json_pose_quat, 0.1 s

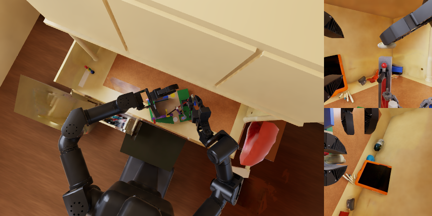R 623 -59 254, 73 46 -50, 53 -85 0, 22. L 652 49 220, 69 -71 -14, -9 11 -99, 70. Camera 413 46 1126, 11 4 -99, 38 -93 0
{"right": {"position": [0.623, -0.059, 0.254], "rotation": [0.140, -0.831, -0.240, -0.481], "gripper": 0.022}, "left": {"position": [0.652, 0.049, 0.220], "rotation": [0.249, -0.280, 0.703, -0.605], "gripper": 0.070}}

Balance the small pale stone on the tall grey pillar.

{"right": {"position": [0.623, -0.060, 0.249], "rotation": [0.140, -0.833, -0.239, -0.479], "gripper": 0.000}, "left": {"position": [0.652, 0.048, 0.221], "rotation": [0.249, -0.279, 0.702, -0.605]}}
